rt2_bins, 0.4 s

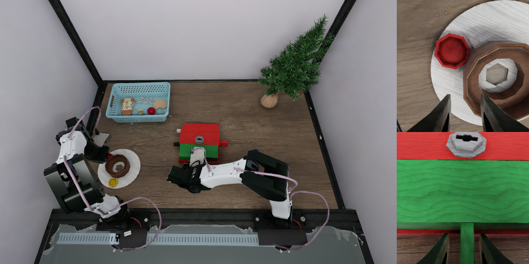R 230 15 51, 77 -5 -64, -6 -100 0, 28. L 238 418 80, 13 -3 -99, -17 -99 1, 26. Camera -168 -8 952, 52 2 -85, 0 -100 -2

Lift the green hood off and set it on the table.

0 128 128 128 128 128 128 255 128 128 128 128 128 128 180
